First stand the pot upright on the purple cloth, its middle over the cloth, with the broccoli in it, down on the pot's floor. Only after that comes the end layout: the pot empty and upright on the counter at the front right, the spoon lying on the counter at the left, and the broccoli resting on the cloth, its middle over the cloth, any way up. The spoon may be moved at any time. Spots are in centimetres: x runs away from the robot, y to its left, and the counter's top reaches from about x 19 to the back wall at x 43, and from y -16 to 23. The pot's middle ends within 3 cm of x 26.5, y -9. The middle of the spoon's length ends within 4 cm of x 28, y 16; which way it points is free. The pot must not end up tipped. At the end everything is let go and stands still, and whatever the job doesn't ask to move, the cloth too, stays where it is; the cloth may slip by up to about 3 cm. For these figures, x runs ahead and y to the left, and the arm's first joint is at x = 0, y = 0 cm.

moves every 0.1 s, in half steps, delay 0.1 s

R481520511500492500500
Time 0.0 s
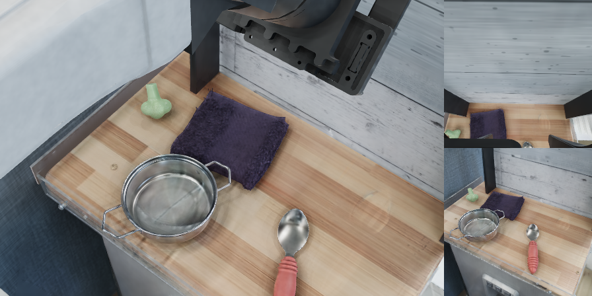C554 R516593341545568558579500439074

R461538522498486500500
R441564525494480503491
R430588520489478508491
R432596518487478508500
R449576509489484506500
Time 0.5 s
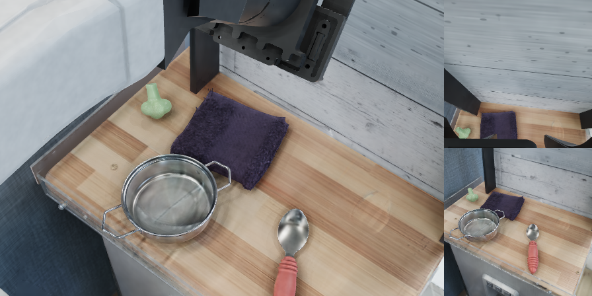C554 R508599348538565565586500450066

R449572509489484506493
R445574512491482505494
R434588515489480506500
R446580506487484506500
R446582506487484506495
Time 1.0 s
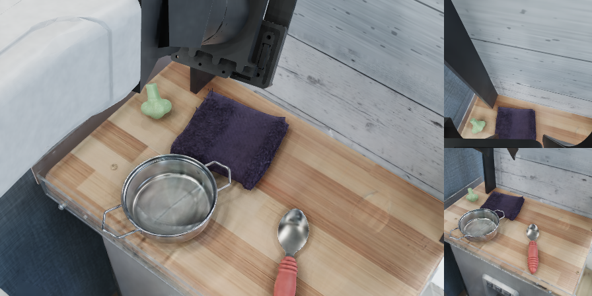C554 R498607353529566570592500462058

R447586510487484506495
R435602511483480506500
R448594501481486507500
R451592499480486505494
R454586502484486504494
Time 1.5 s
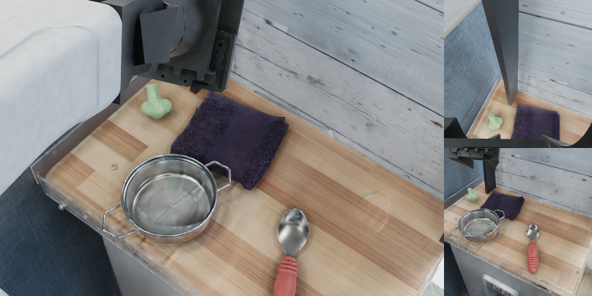C554 R488615359520566572596500473050

R454588501482486505500
R458586492480488505500
R464578489482490505500
R474566486484494504500
R477564483484494504500
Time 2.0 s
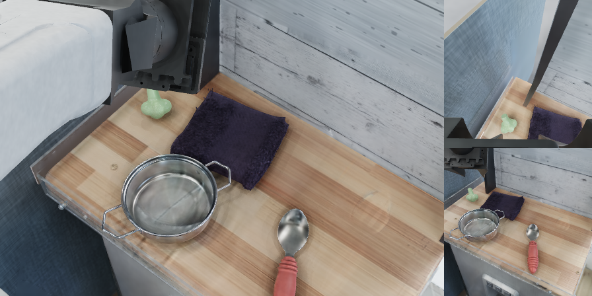C554 R482621363515567573598500480047

R477562483484494504500
R477562483484494502500
R477562483484494502500
R477562483484494502500
R479562481484494502500
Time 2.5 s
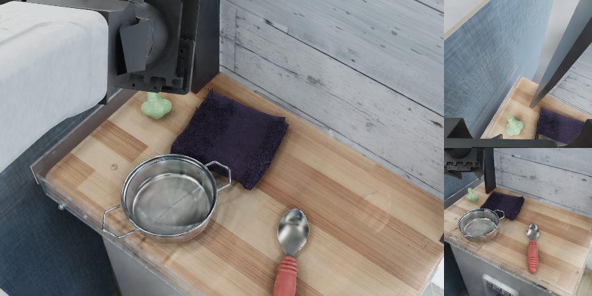C554 R479624365512567573599500484047

R481560478484496502500
R486556476484496502500
R490552475484498502500
R491550477484498502500
R491550477484498502500
R493550477486498502500
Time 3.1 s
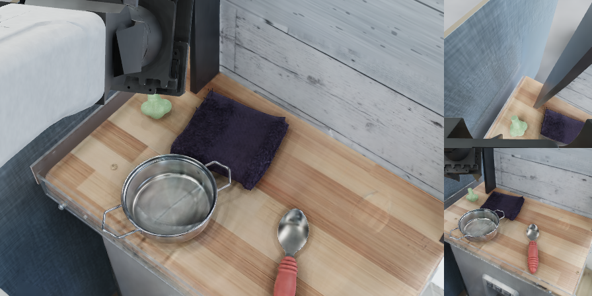C554 R478626365511568572599500485047

R493540479488498502500
R496522486494500501500
R497506496
hold
hold
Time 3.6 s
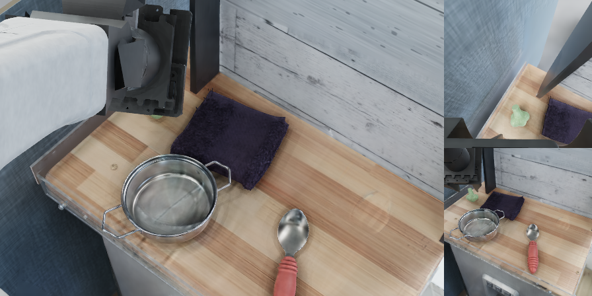C554 R477631362510572569599500486047

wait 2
R498518512
R495534523
R496540517
R499542508494502501500
R504532512
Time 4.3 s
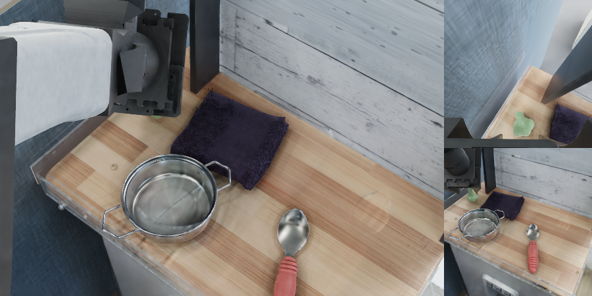C554 R476636365509571570599500487047

R504528516
R504526512
R503518508
R503514508
R505514509
